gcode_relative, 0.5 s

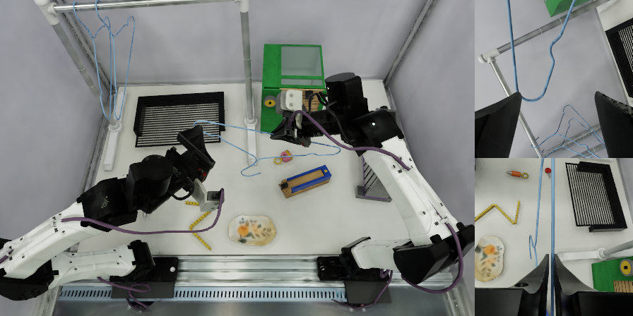R 253 -75 352, 17 91 -38, 97 -8 23, 4. L 216 112 374, 76 -55 -35, -14 39 -91, 86. Camera -174 -13 980, 50 4 -87, 0 -100 -4

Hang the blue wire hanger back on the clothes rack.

T1 G91 G1 X0.0 Y0.0 Z0.0 A0.0 B0.0 C0.0 S0.0
T2 G91 G1 X0.0 Y-7.2 Z-1.0 A0.4 B-1.8 C-1.3 S87.4
